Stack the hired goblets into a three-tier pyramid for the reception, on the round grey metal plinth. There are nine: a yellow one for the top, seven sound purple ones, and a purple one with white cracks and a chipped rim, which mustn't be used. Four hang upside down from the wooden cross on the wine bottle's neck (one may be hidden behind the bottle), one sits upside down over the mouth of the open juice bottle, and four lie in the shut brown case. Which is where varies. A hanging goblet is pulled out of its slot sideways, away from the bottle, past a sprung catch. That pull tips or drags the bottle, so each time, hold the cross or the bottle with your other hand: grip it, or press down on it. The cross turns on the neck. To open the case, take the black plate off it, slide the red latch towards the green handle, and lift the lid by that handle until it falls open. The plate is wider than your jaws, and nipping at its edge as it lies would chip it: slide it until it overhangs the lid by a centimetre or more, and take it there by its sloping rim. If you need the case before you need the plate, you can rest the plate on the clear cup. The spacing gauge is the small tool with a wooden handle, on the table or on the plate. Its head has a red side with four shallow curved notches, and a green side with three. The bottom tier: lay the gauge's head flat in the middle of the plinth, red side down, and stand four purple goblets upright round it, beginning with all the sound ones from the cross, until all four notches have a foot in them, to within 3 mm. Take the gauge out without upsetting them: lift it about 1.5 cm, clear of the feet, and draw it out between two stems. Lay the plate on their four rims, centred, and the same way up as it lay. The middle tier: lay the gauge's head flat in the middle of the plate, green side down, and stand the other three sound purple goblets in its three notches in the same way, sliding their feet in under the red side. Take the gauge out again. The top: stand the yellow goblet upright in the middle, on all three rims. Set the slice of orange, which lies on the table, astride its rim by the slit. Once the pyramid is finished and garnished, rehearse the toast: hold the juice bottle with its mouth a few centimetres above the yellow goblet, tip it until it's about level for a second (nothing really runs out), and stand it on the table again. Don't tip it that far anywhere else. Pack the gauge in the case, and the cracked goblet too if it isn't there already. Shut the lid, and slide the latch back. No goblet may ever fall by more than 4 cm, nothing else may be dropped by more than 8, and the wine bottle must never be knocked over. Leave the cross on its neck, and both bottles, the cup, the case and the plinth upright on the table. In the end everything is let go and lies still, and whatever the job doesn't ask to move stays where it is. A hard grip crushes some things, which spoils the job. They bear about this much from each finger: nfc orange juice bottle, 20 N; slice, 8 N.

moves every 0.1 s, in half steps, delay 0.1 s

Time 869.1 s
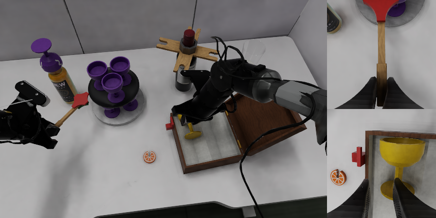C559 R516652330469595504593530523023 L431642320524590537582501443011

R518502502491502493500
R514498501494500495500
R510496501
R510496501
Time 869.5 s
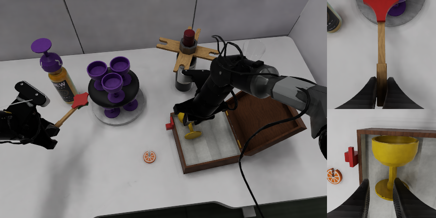C559 R518653331471596500594528521023 L431642320524590536582501443011

R508496501
R508496501
R506496501
R506498501
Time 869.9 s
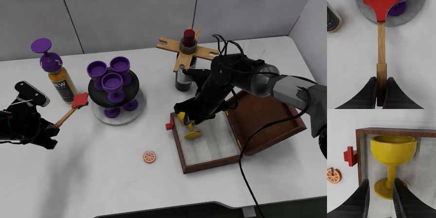C559 R518652331471596499594528521023 L431642320524590536582501443011

hold
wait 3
R498516500
R498530500500502502500
R498528498
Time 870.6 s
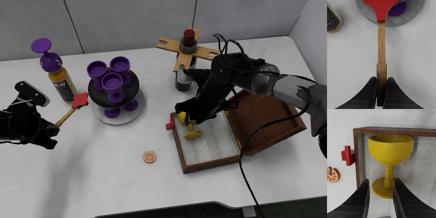C559 R519652331472596499594528521023 L431642320524590536582501443011

R498532500
R496530500
R496530502
R496522500
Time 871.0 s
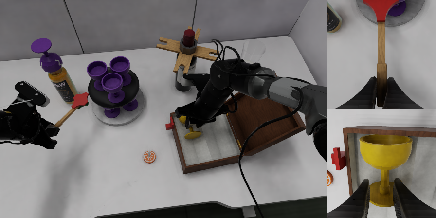C559 R520658330473596498594527520023 L431642320524590536582501443011

R496520500500500504500
R496520500
R496522500
R496522500
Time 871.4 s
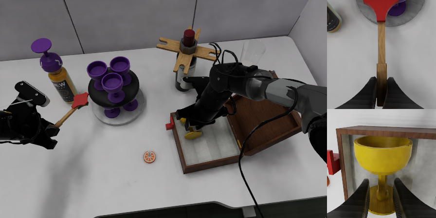C559 R520660330473596497594527521023 L431642320524590536582501443011

R496520500
R496514500
R496510500
R496506500
